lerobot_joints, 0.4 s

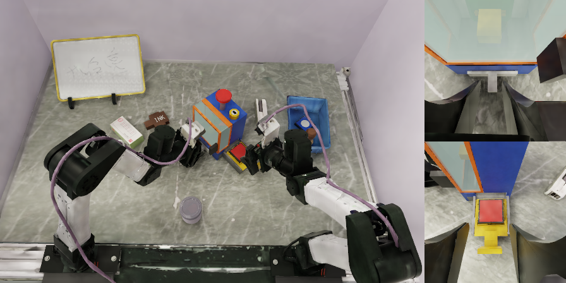R joints 15 70 23 18 -22 -11, 301 -160 96, 69 59 -43, 65 -76 0, 63. L joints -38 113 41 49 12 6, 349 0 28, 59 -71 -38, -77 -64 0, 34. Camera -175 -14 938, 52 -3 -86, 1 -100 4
{"right_j1.pos": 15.4, "right_j2.pos": 70.0, "right_j3.pos": 23.1, "right_j4.pos": 18.4, "right_j5.pos": -22.2, "right_j6.pos": -11.3, "right_grip.pos": 69, "left_j1.pos": -37.6, "left_j2.pos": 113.2, "left_j3.pos": 40.6, "left_j4.pos": 48.6, "left_j5.pos": 11.9, "left_j6.pos": 5.9, "left_grip.pos": 38}

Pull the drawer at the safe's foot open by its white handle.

{"right_j1.pos": 15.4, "right_j2.pos": 70.0, "right_j3.pos": 23.1, "right_j4.pos": 18.4, "right_j5.pos": -22.2, "right_j6.pos": -11.3, "right_grip.pos": 70, "left_j1.pos": -38.4, "left_j2.pos": 114.5, "left_j3.pos": 41.0, "left_j4.pos": 50.7, "left_j5.pos": 10.5, "left_j6.pos": 5.3, "left_grip.pos": 0}
